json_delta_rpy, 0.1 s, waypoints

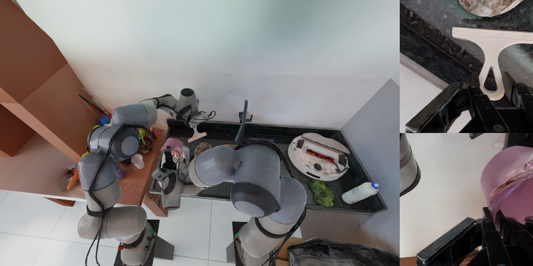R 404 159 255, 98 20 -9, -8 -2 -100, 10. L 657 24 177, 19 -5 -98, -53 83 -15, 35. Camera -126 -64 1058, 63 4 -78, 3 -100 -3

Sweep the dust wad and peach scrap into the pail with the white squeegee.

{"right": {"position": {"x": -22.2, "y": 5.0, "z": -42.7}, "rotation": {"roll": -2.8, "pitch": -5.7, "yaw": 1.7}, "grip": 0.00}, "left": {"position": {"x": -2.9, "y": 1.6, "z": -2.3}, "rotation": {"roll": 0.0, "pitch": 0.3, "yaw": 0.5}, "grip": 0.00}}
